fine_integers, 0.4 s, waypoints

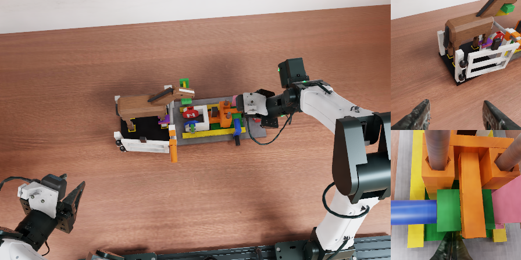R 382 -118 51, 11 63 -76, 99 -2 13, 0. L 190 306 218, 80 -40 -45, -44 -90 1, 40. Camera 49 61 910, 33 -4 -94, -8 -100 1
38231,-11833,5070,-18399,-18901,-7983,0,19041,30625,21794,24206,-5547,14953,3995

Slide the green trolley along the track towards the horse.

37568,-8264,3352,-18346,-18653,-7960,0,19041,30624,21795,24206,-5548,14953,4044
